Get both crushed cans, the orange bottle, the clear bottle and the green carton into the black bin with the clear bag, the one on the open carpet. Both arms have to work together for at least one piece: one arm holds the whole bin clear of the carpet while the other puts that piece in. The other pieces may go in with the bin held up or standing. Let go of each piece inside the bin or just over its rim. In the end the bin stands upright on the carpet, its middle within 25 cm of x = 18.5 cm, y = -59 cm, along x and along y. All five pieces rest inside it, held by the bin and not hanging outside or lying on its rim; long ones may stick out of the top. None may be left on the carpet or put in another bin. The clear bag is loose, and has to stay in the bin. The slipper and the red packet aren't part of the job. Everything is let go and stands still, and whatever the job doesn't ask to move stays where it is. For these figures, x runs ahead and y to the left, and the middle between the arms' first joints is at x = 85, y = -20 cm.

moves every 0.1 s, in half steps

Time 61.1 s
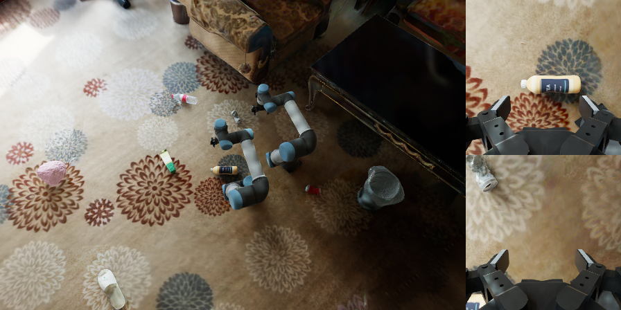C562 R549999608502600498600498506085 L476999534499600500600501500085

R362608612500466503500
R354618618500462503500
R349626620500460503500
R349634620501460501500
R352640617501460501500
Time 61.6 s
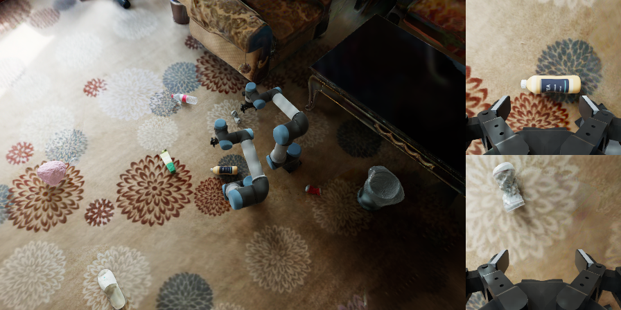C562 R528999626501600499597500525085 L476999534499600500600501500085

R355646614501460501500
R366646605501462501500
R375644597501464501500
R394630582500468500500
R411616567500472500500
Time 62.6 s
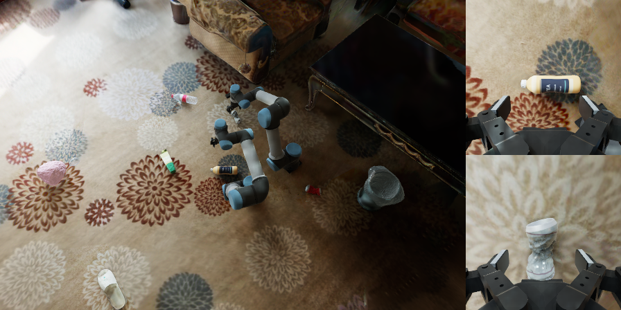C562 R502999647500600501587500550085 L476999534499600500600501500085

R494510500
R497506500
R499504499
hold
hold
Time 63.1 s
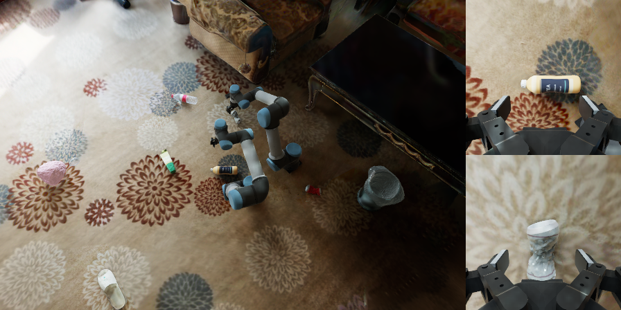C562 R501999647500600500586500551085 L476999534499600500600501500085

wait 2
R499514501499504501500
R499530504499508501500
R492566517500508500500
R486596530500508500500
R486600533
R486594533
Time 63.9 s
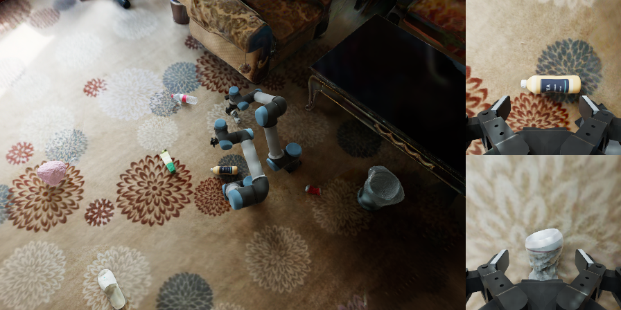C562 R499999650500600500588500548085 L476999534499600500600501500085

R490566526
R495542517
R498522511
R500510508
R502504507
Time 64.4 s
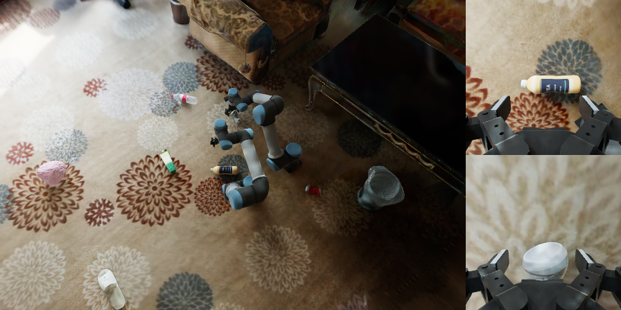C562 R498999652500600500588500548085 L476999534499600500600501500085

R503502506
R504500504
R503500503
hold
hold
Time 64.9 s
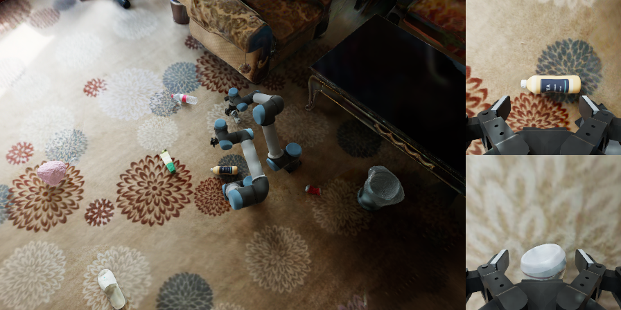C562 R498999653500600500588500547085 L476999534499600500600501500085

hold
hold
R500500500500500500460
R499500499500500500460
R499500499500500500460
R499498499
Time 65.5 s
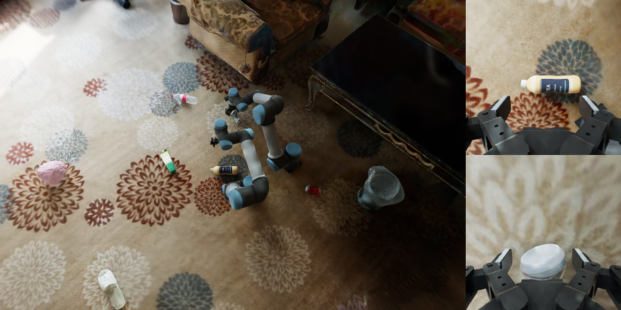C562 R498999653500600500588500547069 L476999534499600500600501500085

R500498500500500500460
R500498500500498500460
R501498499500498500460
R500498497500498500460
R500498497500500500460
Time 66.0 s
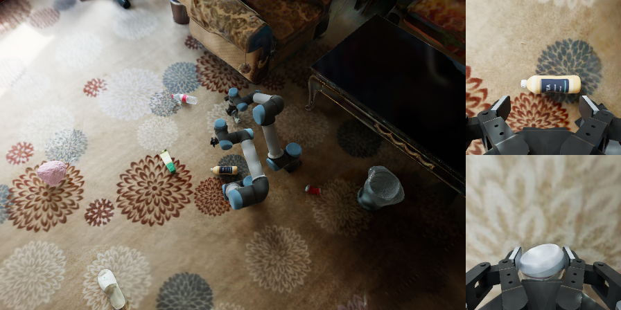C562 R498999653500600500588500547052 L476999534499600500600501500085

R500498497
R501488499 L490502491500496500500
R501476499 L478502480500492500500
R500444500 L446506450500480500500
R500414500 L418510424500470500500
R503372500 L382514392500458500500
R508340500 L359518367500448500500
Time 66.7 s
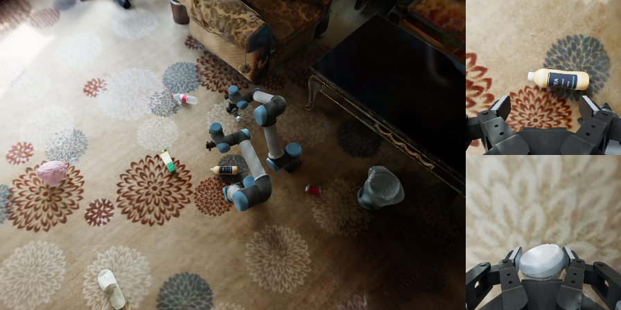C562 R498999652500600500588500547052 L467999526499600500599501511085

R538326494500498500490 L345522347500440500500
R566320490500496500490 L339524333500436500500
R610344481500492500490 L342524320501432499500
R643368477500490500490 L346522313503430500500
R670398472500488500490 L357522301503428500500
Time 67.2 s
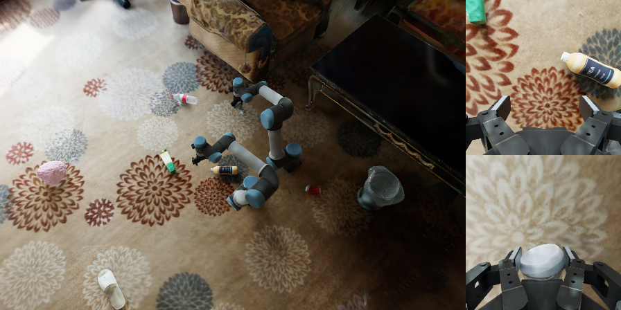C562 R510999651500600500587500550052 L443999501499600499590501543085

R687420465500488500490 L367522293501426501500
R697432463500488500490 L386524284501424501500
R699440460500488500490 L401526276501422501500
R701444462500486500490 L428526268501422501500
R702446460500486500490 L449526263501422501500
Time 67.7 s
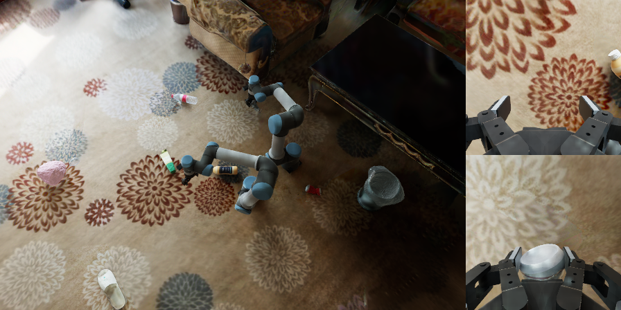C562 R539999646500600500583500555052 L427999469499600500567501575085

R702446460500486500490 L480526259500422500500
R702446460500486500490 L505526258500424500500
R702446460500488500490 L537524262501426499500
R701448459500488500490 L561524265501428501500
R701448459500488500490 L585524274501430501500
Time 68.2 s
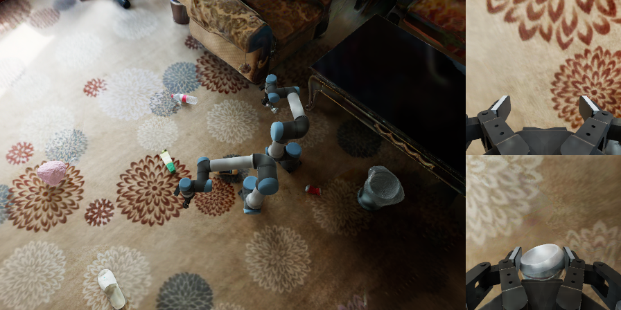C562 R569999640500600500579500561052 L428999433499600500533501594085

R701448456500486500490 L602524279501430501500
R702448455500486500490 L623526290500430500500
R700448453499486501490 L634528298501430499500
R700450450499486501490 L650528310501430499500
R699450449499488501490 L664530319501430499500
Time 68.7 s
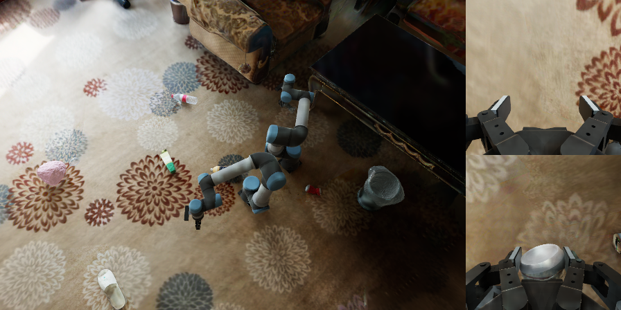C562 R600999634500600500575500567052 L446999401499600500498500600085

R697452445500488500490 L678530333501430499500
R697452442500488500490 L687530343500430500500
R696452438500486500490 L699530360500430500500
R695450435500486500490 L708530371501430501500
R694452428500486500490 L716528386501430501500
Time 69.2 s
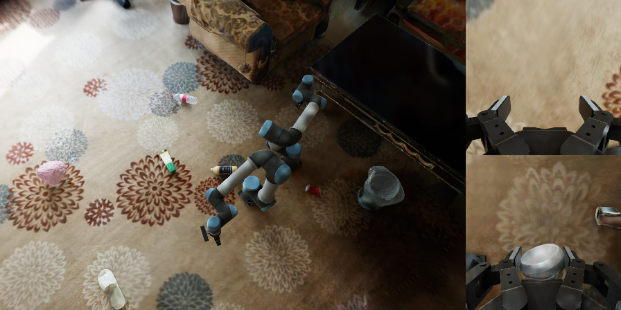C562 R630999625500600500570501572052 L474999378499600499462500593085

R693454422500486500490 L724528399503432500500
R690456411500486500490 L729528414501432499500
R686456402500486500490 L733528426501432499500
R678456389500486500490 L738530445501432499500
R670456380500488500490 L740530457500430500500
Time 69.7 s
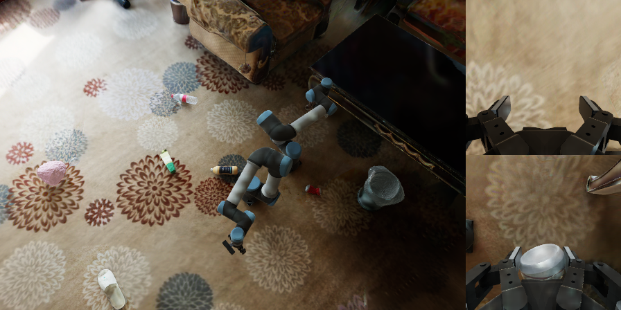C562 R658999612499600500564501577052 L508999365499600500432500574085

R661458366500488500490 L744530477500430500500
R651458356500488500490 L745530491500430500500
R641458344500486500490 L745530511501430501500
R630460335500486500490 L743530525503430500500
R620462328500486500490 L740530544503430500500
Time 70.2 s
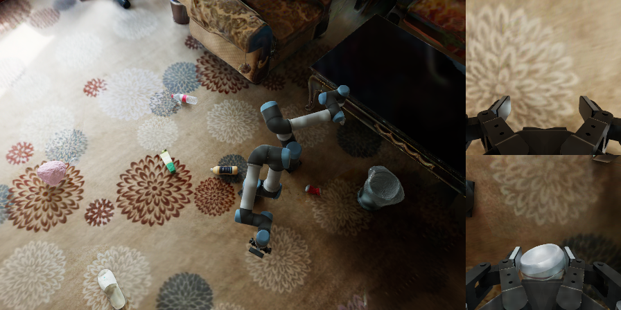C562 R680999591499600500559501581052 L545999363499600500411500545085

R614466322500486500490 L737530558503430500500
R610470318500486500490 L731528577500430500500
R607474316500486500490 L727528589500432500500
R604478313500488500490 L720530607500432500500
R602482312500488500490 L713530620500432500500
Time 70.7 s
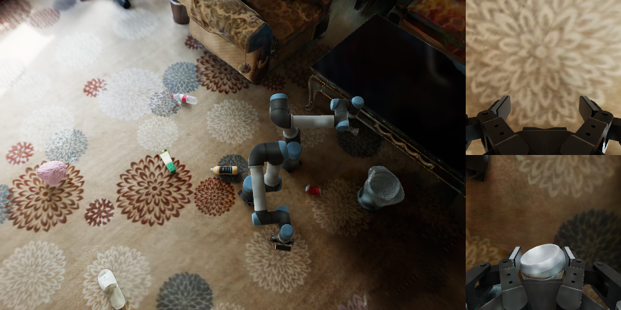C562 R697997564499600500553501585052 L579999374499600500401499511085

R601484310500488500490 L704534636500430500500
R601488310500488500490 L695536649500430500500
R601490307500486500490 L682538662501430501500
R601492307500486500490 L673540672503430500500
R601494307501486499490 L661542683503430500500
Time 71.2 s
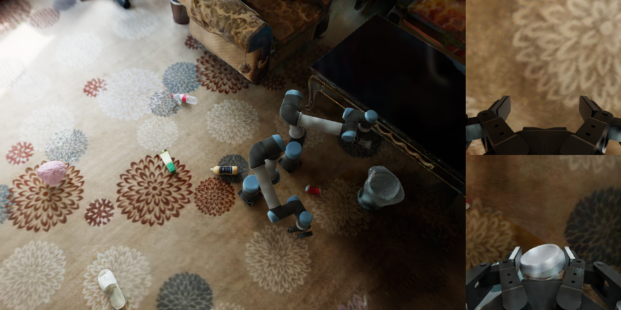C562 R712995536499600500547501588052 L609999396500600500403500475085

R599494306501486499490 L650544692501430501500
R599496306501486499490 L639546701500430500500
R599498306500488500490 L628548707500430500500
R599498306500488500490 L618548712500430500500
R601500307500488500490 L608550716500430500500
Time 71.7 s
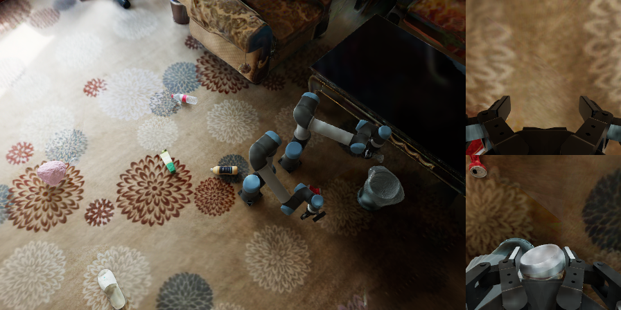C562 R725995510499600500541500591052 L628999422500600500417500445085

R600500309500488500490 L599550721500432500500
R600500309499486499490 L593552724500432500500
R592500321499488499490 L581550719500436500500
R584502332500488500490 L574548712501438501500
R572502357500490500490 L563542686501446501500
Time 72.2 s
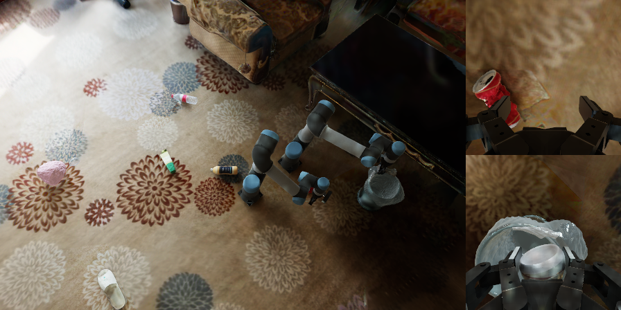C562 R741994481500600500534500594052 L643999458500600500443500418085

R560502379500492500490 L553536661500454500500
R546502409 L539528623500464500500
R534502431 L529520592500474500500
R522502455 L519512559500484500500
R513502471 L514508535500490500500
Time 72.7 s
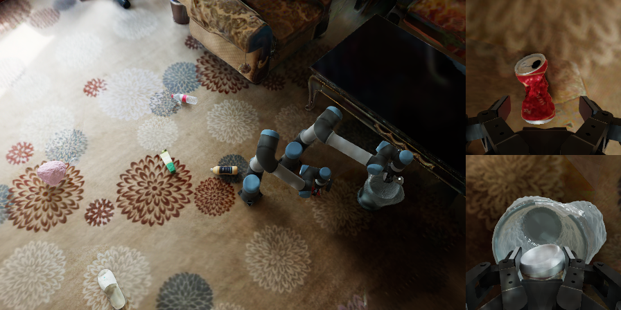C562 R747994468500600500531501595052 L649999475500600500458500409085

R506502484 L508504518
R504502490 L505502510
R503502494 L503500506
L503500503
hold
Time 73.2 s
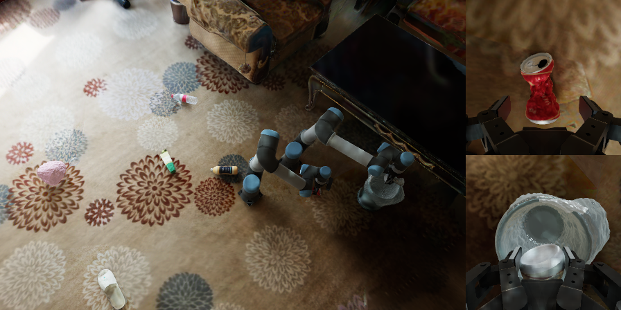C562 R748995466500600500531500595052 L649999477500600500460500409085

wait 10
R499508501 L501502501500498500500
R497518503 L503504500
R493550502 L509510502500490500500
R490578502 L513516504500486500500
R489618500 L521532503500480500500
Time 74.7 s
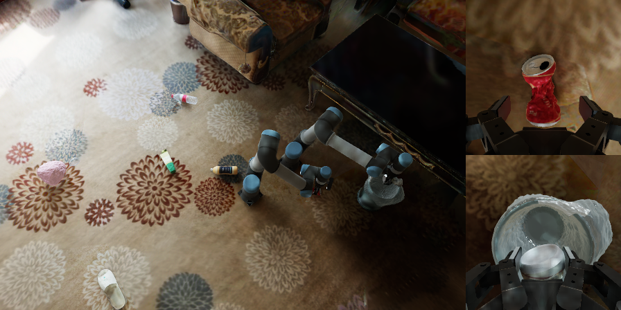C562 R747999466499600500532500595052 L650999477500600500463500407085

R490650499 L530548503500476500500
R491664498 L535564500500480500500
R494668497 L538574497500484500500
R494652497 L537574496500490500500
R497636497 L532568494
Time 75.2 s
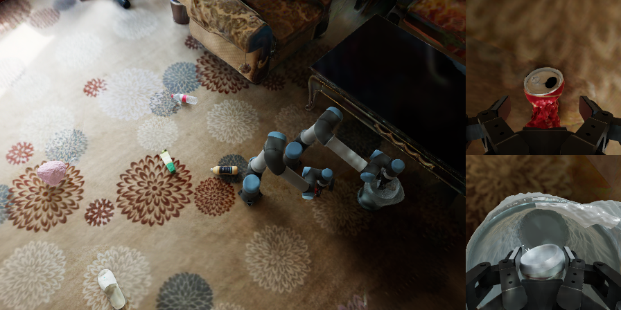C562 R747999467500600499531501595052 L655999477500600500471500404085

R497606497 L525554496
R498580496 L520542496
R498554496 L513526498
R498534496 L508516500
R498522496 L506508500
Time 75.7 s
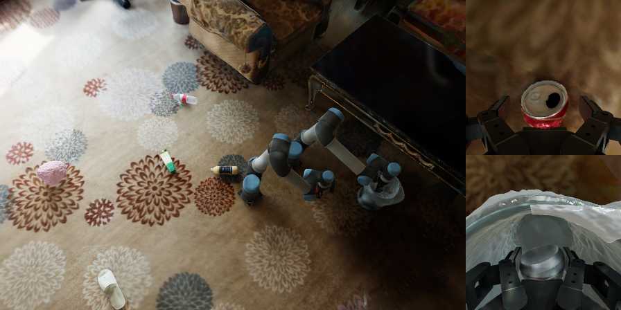C562 R746999467500600499531501595052 L658999476500600500472500404085

R498514496 L503504500
R500510494
R501508496
R500506497
hold
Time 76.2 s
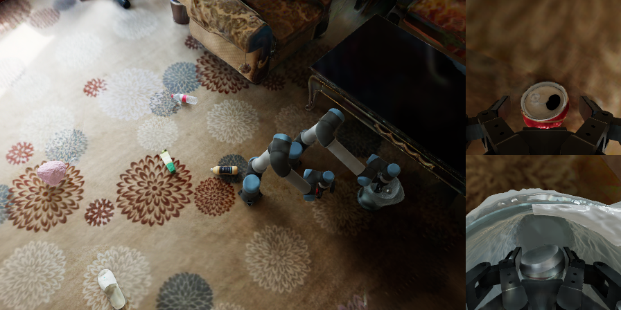C562 R746999466500600500531500595052 L658999476500600500472500404085

hold
hold
hold
hold
R500496500500498500516 L500500500500500500460
R500496500500498500516 L500500500500500500460
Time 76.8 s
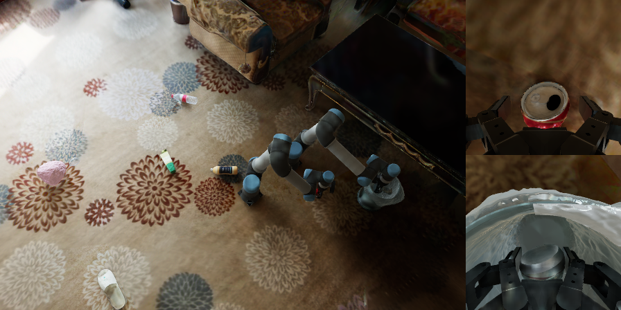C562 R746999466499600500531500595052 L658999476500600500472500404085

R500496500500498500516 L500500500500500500460
R500496500500500500516
R501482501500500500516 L500500500500500500460
R503468500 L500500500500500500460
R503428500 L500500500500500500460
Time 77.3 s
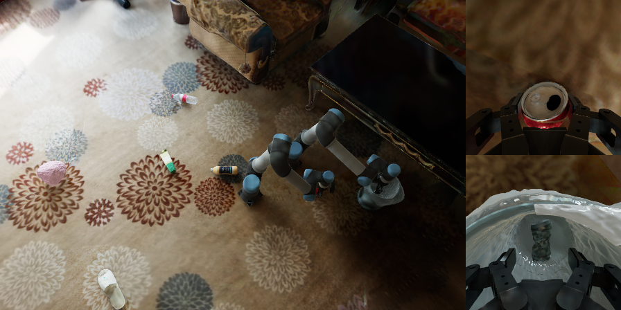C562 R746999466499600500531500595068 L658999476500600500472500404051

R503392500 L500500500500500500460
R512354516 L499500501500500500460
R523326534
R545356572
R568392603
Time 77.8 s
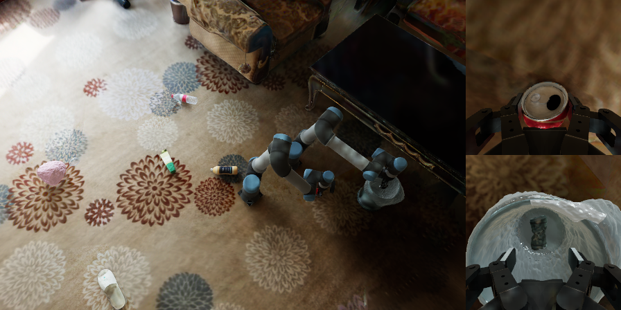C562 R749999469499600500531500595068 L658999477500600500472500404051

R574436614
R576470616
R562490595
R548500574
R532504548
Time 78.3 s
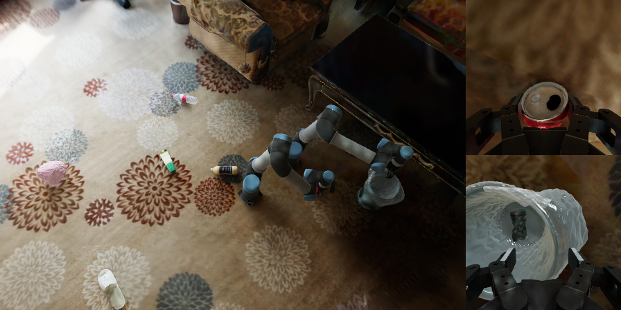C562 R758999484499600500531500595068 L658999477500600500472500404051

R520504529
R512504516
R507502510
R505502507
R504502504
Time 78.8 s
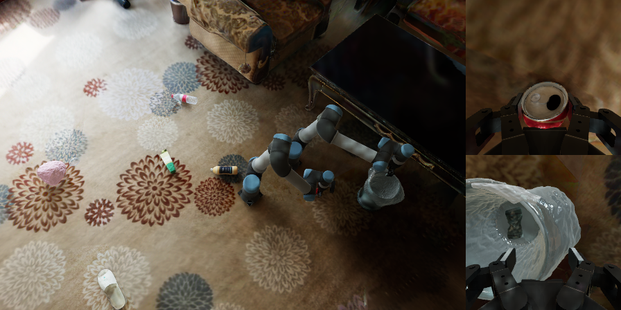C562 R760999487499600500531500595068 L658999477500600500472500404051

hold
hold
hold
hold
hold
R497506500500500500482 L501486499
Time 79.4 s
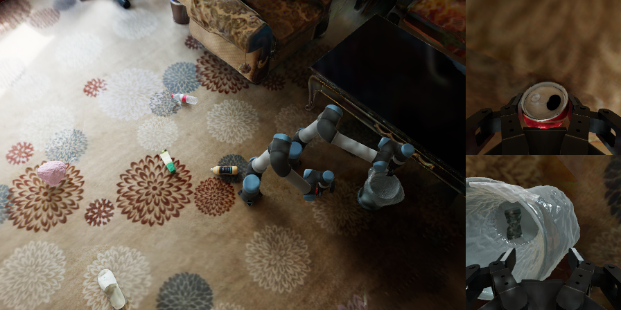C562 R761999487499600500531500595068 L658999477500600500472500404051

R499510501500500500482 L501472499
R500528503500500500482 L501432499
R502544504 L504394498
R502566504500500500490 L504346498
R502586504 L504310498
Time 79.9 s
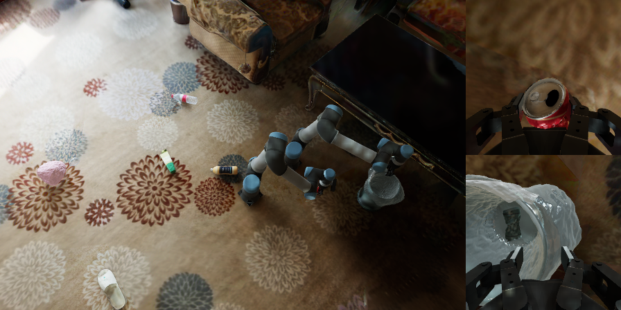C562 R761999487499600500531500595050 L658999477499600500472500404046

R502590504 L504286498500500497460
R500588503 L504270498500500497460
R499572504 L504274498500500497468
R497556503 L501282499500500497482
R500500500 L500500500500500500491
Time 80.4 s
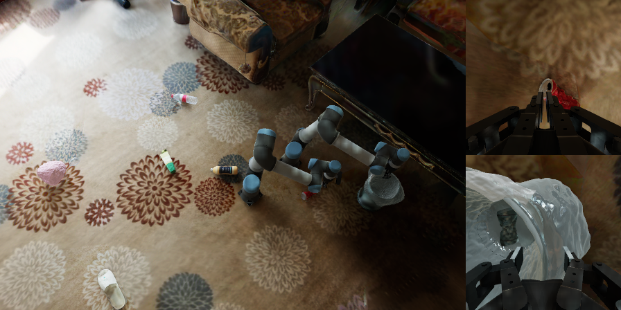C562 R761999488499600500531500595050 L658999477499600500472500404006

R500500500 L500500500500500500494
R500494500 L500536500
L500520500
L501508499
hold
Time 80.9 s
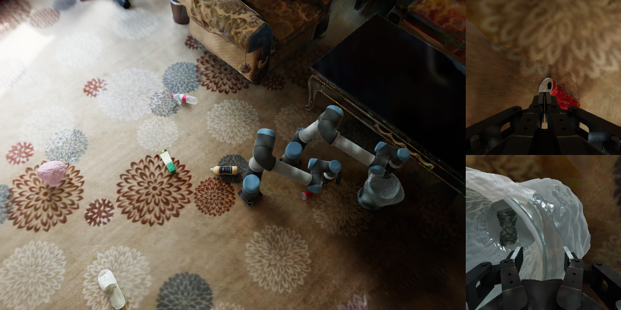C562 R761999488499600500531500595050 L658999477499600500472500404002

hold
hold
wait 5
L496504499500494500540
L491512498500488500540
L478532491500472500540
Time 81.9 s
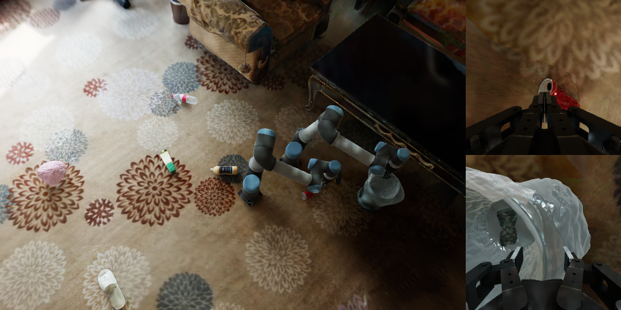C562 R761999488499600500531500595050 L658999477499600500475500403005

L465550487500458500540
L452572481501438499540
L441590476500424497540
L437596474500418497540
L434598474500416497540
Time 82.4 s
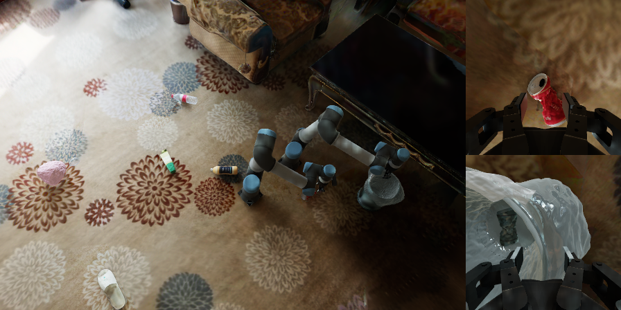C562 R761999488499600500531500595050 L651999474499600500506500400051

L441586478500426497540
L448574480500434500530
L460556485500450500516
L470542489500464500506
L480526492500478500500
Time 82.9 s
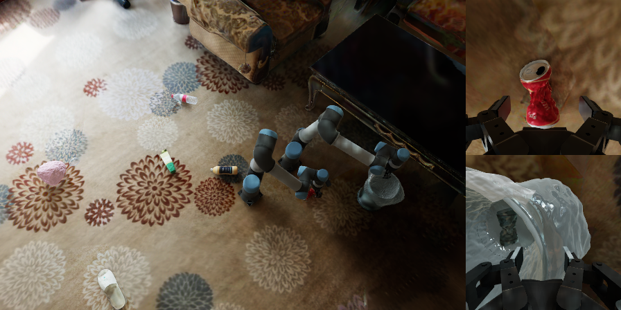C562 R761999488499600500531500595050 L644999471500600500537500407085

L488516495500488500500
L493508496500494500500
L496504499
L497502497
hold
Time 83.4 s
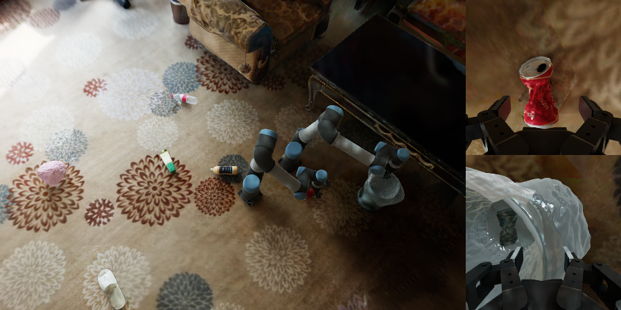C562 R761999488499600500531500595050 L643999471500600500541500409085

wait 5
L503506508500492500500
L505514515500484500500
L520552529500478500500
L533590541500472500500
L536602541500478500500
